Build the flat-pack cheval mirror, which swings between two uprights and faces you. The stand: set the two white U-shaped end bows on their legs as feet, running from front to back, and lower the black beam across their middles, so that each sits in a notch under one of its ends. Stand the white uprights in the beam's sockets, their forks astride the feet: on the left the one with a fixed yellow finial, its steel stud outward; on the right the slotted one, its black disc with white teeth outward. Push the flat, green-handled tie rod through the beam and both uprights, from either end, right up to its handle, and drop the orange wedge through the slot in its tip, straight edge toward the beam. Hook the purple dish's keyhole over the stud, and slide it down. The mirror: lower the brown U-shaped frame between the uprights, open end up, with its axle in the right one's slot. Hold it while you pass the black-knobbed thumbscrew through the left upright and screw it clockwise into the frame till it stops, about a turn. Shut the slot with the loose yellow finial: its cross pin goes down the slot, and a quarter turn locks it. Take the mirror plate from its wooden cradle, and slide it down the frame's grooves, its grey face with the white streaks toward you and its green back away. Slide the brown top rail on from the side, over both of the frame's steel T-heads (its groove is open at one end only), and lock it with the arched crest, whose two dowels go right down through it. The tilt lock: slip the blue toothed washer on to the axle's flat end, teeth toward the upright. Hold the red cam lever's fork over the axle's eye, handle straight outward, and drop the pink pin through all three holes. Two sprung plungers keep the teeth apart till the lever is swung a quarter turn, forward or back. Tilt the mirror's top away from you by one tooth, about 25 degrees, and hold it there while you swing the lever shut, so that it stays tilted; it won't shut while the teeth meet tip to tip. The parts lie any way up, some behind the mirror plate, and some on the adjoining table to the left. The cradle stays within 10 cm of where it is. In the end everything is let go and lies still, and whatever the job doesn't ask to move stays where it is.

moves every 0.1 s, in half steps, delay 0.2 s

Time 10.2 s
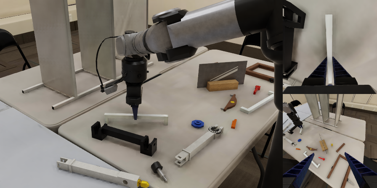C527 R647569593420557516519499598104e711507519 L497652502496600501504499600017e523556448

L502502498498500500487
L502502498500500500487
L502504498
L500504496
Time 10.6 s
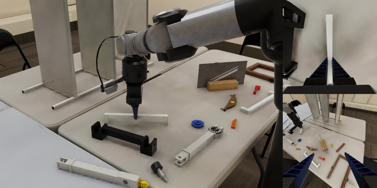C527 R647569593420557516519499598104e711507519 L497652502495600501504499600014e523556448

L500502498
L500502498
L500504498
L500504498
L502502498
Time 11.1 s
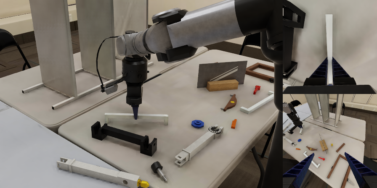C527 R647569593420557516519499598104e711507519 L497652502495600501504499600014e523556448

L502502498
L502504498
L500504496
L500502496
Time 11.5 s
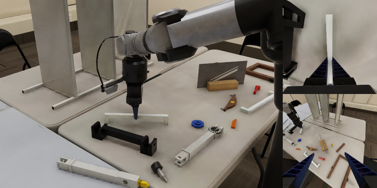C527 R647569593420557516519499598104e711507519 L497652502495600501504499600014e522555448

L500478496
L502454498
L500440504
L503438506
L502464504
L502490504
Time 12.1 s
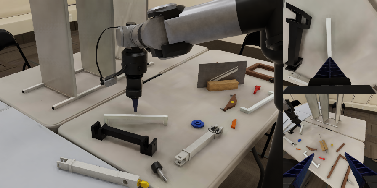C527 R647569593420557516519499598104e711507519 L497643501495600500504500600000e519551444

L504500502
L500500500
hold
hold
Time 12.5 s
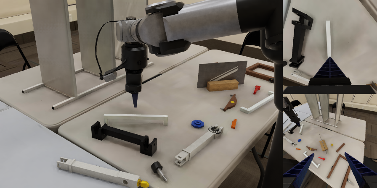C527 R647569593420557516519499598104e711507519 L496640502495600501504499600000e518549443

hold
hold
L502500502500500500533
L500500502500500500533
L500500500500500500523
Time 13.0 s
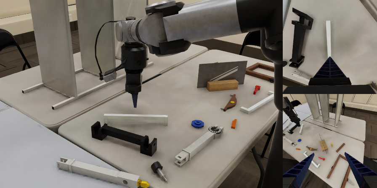C527 R647569593420557516519499598104e711507519 L496640502495600501504499600005e518549443

L500500500500500500505
hold
hold
hold
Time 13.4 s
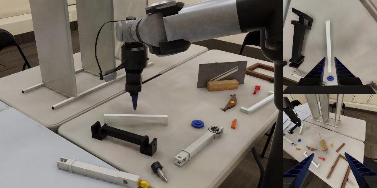C527 R647569593420557516519499598104e711507519 L496640502495600501504499600033e518550444

L502518498
L504534496
L503530492
L501526492
L502528496500498502500
L501526494
